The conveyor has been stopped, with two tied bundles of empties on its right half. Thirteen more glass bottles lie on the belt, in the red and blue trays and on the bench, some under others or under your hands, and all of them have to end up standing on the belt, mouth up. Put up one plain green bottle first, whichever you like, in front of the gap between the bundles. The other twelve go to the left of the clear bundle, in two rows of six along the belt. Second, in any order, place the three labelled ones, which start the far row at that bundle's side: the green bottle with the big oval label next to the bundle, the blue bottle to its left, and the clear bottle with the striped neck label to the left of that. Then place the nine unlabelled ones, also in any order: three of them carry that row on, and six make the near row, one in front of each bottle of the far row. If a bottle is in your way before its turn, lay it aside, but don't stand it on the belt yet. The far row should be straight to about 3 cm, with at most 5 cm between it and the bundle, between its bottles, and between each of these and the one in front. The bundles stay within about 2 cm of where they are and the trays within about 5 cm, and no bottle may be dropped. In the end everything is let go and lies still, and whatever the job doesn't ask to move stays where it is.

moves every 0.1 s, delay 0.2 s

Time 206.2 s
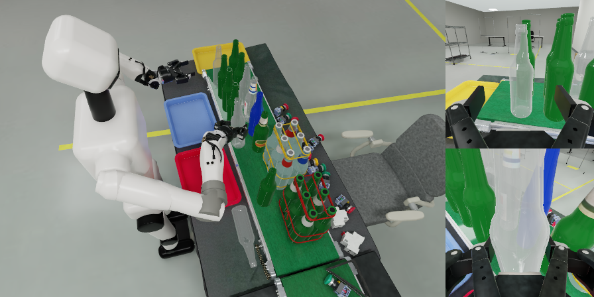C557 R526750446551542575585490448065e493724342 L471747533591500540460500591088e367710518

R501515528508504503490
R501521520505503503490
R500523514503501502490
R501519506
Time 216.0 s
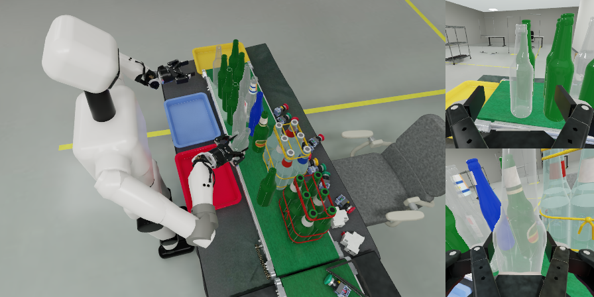C557 R527749420575519563559524423067e486730323 L471747533591500540460500591088e367710518

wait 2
R500499505499500498490
R501499508497499497490
R502501518494498495490
R505502524492499492490
R506507529491498491490
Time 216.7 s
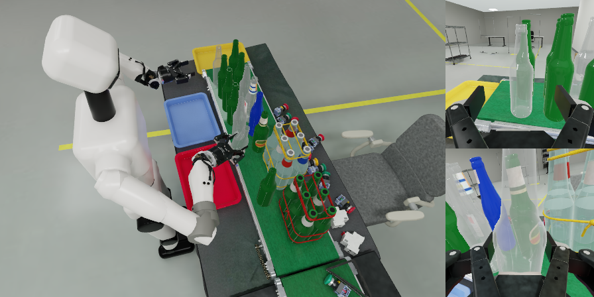C557 R528749422575519563561519423067e487730326 L471747533591500540460500591088e367710518

R509513528491498491490
R509518520494499494490e498508523
R507521513497500497490e493515515
R504520504
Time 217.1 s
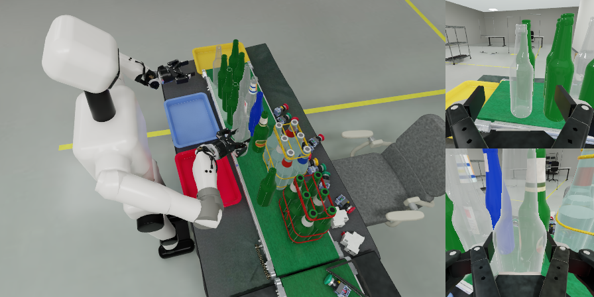C557 R530752431576518563563504423067e490728337 L471747533591500540460500591088e367710518

R501513502
R500507500
R499507499
R499506499
